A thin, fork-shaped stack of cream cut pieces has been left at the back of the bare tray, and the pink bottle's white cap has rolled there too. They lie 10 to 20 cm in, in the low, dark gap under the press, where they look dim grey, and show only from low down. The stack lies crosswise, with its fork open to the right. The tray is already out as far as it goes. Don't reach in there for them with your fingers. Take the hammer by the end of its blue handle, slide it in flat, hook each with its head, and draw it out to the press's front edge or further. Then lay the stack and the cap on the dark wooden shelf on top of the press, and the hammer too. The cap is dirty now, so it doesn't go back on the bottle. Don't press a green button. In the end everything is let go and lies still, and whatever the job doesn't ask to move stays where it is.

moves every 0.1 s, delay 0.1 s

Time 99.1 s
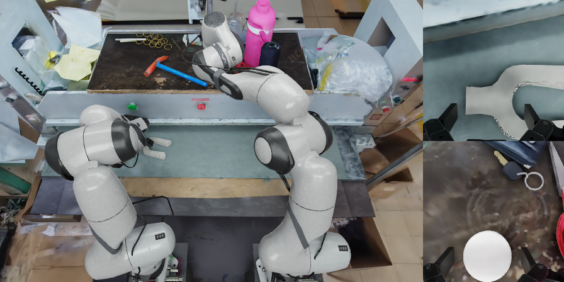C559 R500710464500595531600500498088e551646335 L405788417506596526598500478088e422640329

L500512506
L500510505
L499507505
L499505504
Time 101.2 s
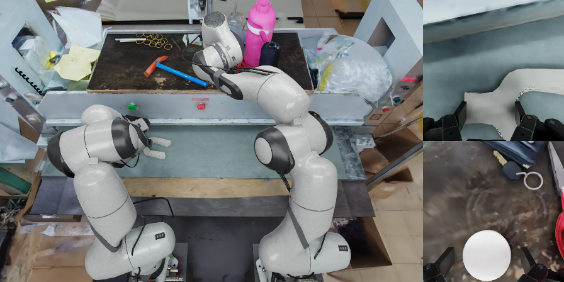C559 R500710464501595531600500498088e551646334 L405791419506596527598500478064e421643332

hold
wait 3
R500490497 L499481493
R500481495 L498463486
R501476492 L495450485
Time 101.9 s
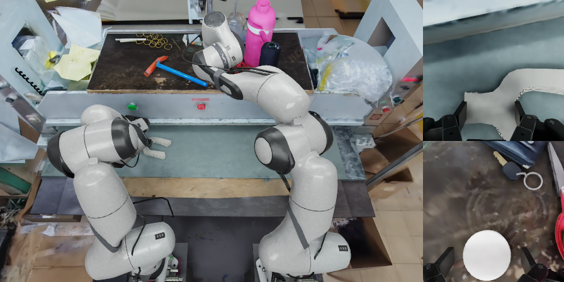C559 R500709464501595532600500498088e551646334 L404790419506596527598500478064e421641331

R502475489 L494442484
R503478486 L493439484498499499490
R502486486497500500500 L496454485
R504492482496500500500 L497457485497499500490
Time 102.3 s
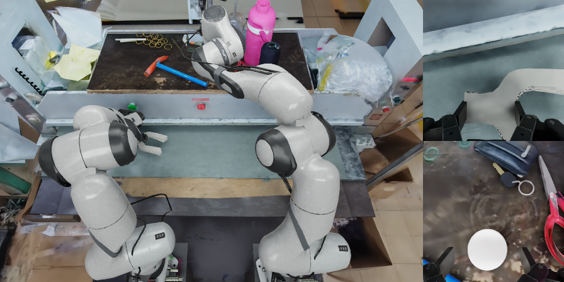C559 R500702463501594534600500498088e551643332 L401776418506595529598501479064e424634322

R506495479496499501500 L497458486497498500490
R508496475496499501500 L495455487497498500490
R507496478496499501500 L496462488497498500490
R508496477497499501500 L495459488497498500490
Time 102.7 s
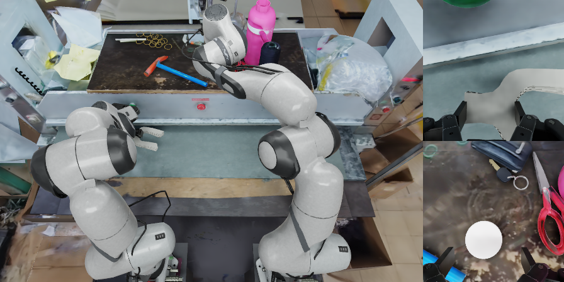C559 R502700460502594533600499497088e553640328 L399764418506595530598501480064e426629314

R508497477 L495458488496498500490
R509498476 L494454488496498500490
R506498480 L495461489497498500490
R507498480 L494459491497498500490
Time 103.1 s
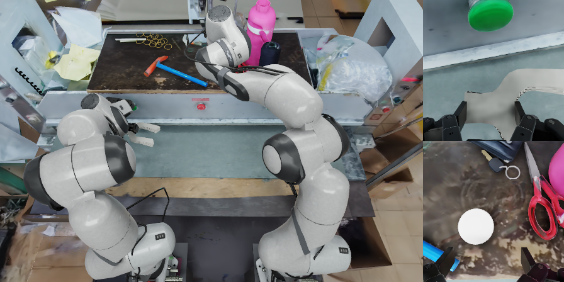C559 R505699454502595531600499496088e554636324 L397752416506595530598500481064e428625306

R507497479499497501500 L493457492497498500490
R508497478499497501500 L491453493496498500490
R506497482500497501500 L492461493496498501490
R506496481500497502500 L491459493496497501490
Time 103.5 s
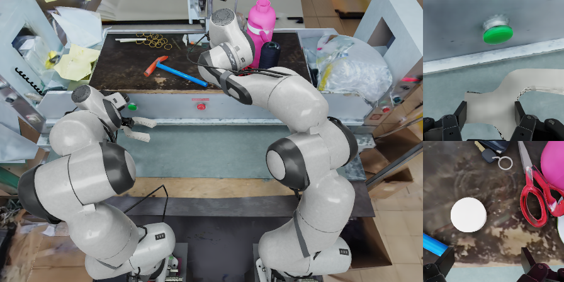C559 R508699449503595531600498495088e555632318 L395740416506595530598500481064e430623299

R506496480500496502500 L490458493496497501490
R507495478499496502500 L488454493496497501490
R505495482500497501500 L488462493497497501490
R505494482500497501500 L487460492497497501490
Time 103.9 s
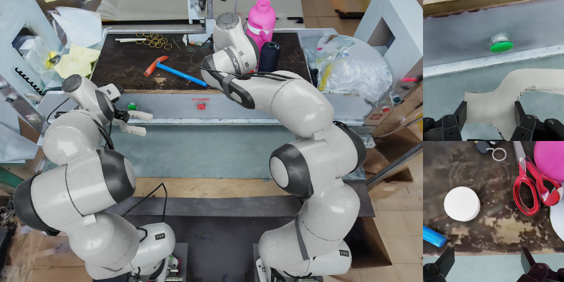C559 R511699444503595531600499496088e556629313 L393728416506595530598500482064e431621294

R505494481500497502500 L486459492496497501490
R506494480500496502500 L485454492496496501490
R505494484500496502500 L486462493496496501490
R506494483500497502500 L485463500496496501490
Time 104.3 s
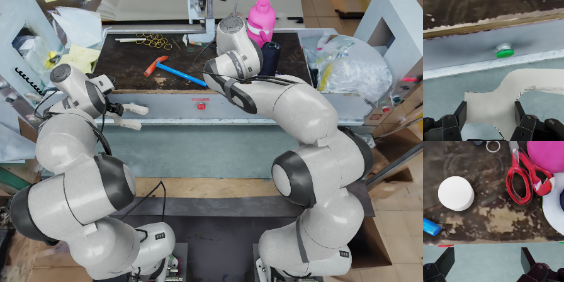C559 R514698439503595531600498495088e556626307 L391716415506595531598499483064e432620289

R505493482500497502500 L483464506495496501490
R506493480500497502500 L481461513495496502490
R504493485501496502500 L483471511495496502490
R505492485501496501500 L482482522495496502490
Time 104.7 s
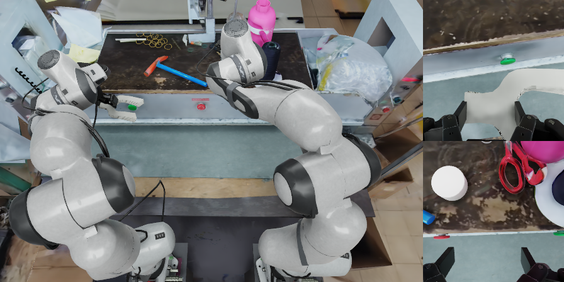C559 R517698434503595530600499495088e556624301 L389705418506595531599499484064e432620289

R505492484501496502500 L481493532495496502490
R506492482501497502500 L479498542495495502490
R505492486501497502500 L481501536494496502490
R506491486501497502500 L483503539494496502490
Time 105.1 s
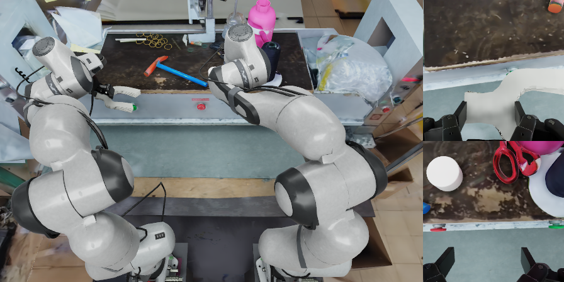C559 R520698429503595530600499495088e556622295 L386700426506595532599499485064e430622295

R505491485501496502500 L484503542495496502490
R506490484501496502500 L484503547495495502490
R504490487501496502500 L486503539495496502490
R504490486501496502500 L486503541495496502490
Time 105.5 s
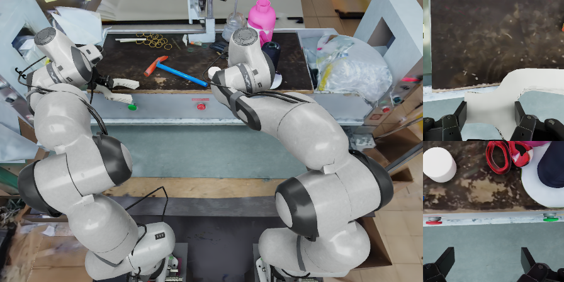C559 R523698424503595530600498495088e555621289 L383701437506595531599499486064e426625306

R504490485501496502500 L485503543495496502490
R505490484501496502500 L484502548495495502490
R503490488501496502500 L486502539495496502490
R504490487502496502500 L486506539496496503490
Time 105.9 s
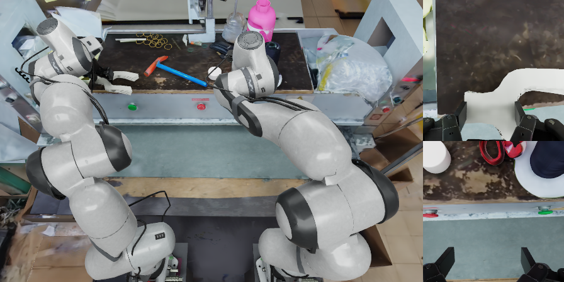C559 R526697419503595530600498495088e555620284 L380702448506595531599498487064e423631316

R503490487502496502500 L486509537496496503490
R503490487502496502500 L487510535496496503490
R502489488501496502500 L488509531496496503490
R499489493501496502500 L489507522496496503490
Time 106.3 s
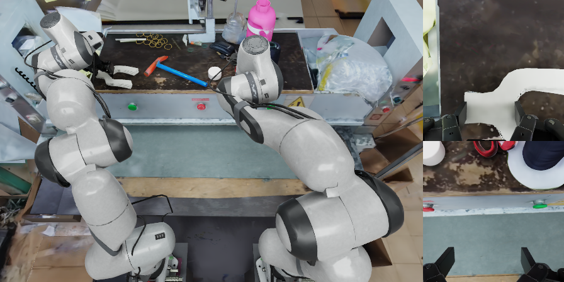C559 R529697414503595530600498495088e554620278 L378704458506595531599498488064e420638325

R498490494501496502500 L491509515496496503490
R498490494501496502500 L492510509496496503490
R498491494501496502500 L493510506496496503490
R498490494501496502500 L494510505496496503490
